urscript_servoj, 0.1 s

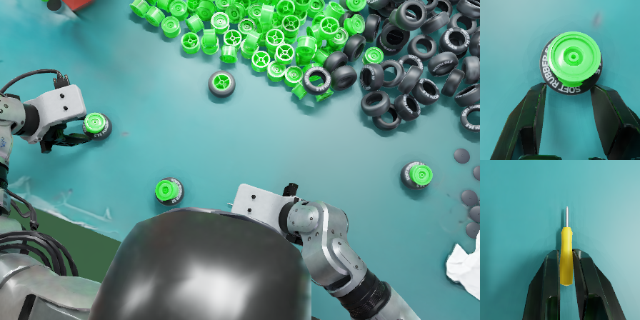R joints -22 -25 43 -28 -23 55 57, 170 -8 12, 8 56 -82, 99 -14 0, 9. L joints -29 62 -11 41 -3 -2 -74, 256 309 22, 22 -41 -88, -88 -48 0, 35. Camera 99 -1 723, 21 4 -98, 18 -98 0
servoj([-0.3790, -0.4295, 0.7449, -0.4949, -0.3972, 0.9513, 0.9978]) # right
rq_move(226) # right
servoj([-0.5102, 1.0813, -0.1862, 0.7077, -0.0536, -0.0351, -1.2850]) # left
rq_move(146) # left

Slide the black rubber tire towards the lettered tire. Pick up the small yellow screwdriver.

servoj([-0.4937, -0.5523, 0.7399, -0.6415, -0.4071, 1.1113, 1.1466]) # right
rq_move(255) # right
servoj([-0.5648, 1.0362, -0.2546, 0.6339, -0.0056, -0.0249, -1.3042]) # left
rq_move(148) # left
